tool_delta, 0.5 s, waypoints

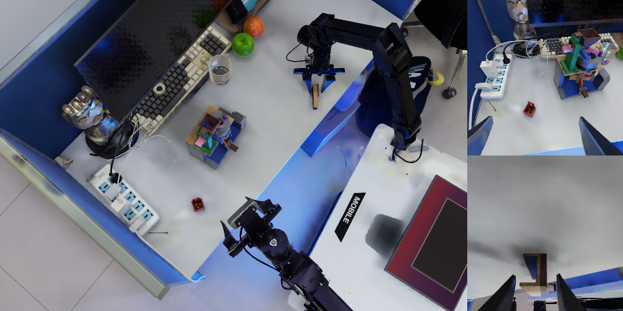R 284 1308 603, 0 86 -50, 100 0 -1, 39. L 6 1040 144, -61 45 65, 73 -1 69, 84. Camera 1332, 0 96 27, 100 0 0

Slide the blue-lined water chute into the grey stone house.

R500500502501500500466 L500500500500500500501
